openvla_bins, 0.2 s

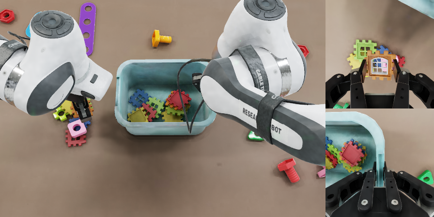R 125 -38 833, -12 38 92, 99 4 12, 14. L -213 -1 842, -9 41 91, 39 85 -35, 50. Camera 856, 1 -38 -93

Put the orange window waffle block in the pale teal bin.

128 128 128 128 128 128 0 117 117 100 131 151 118 101
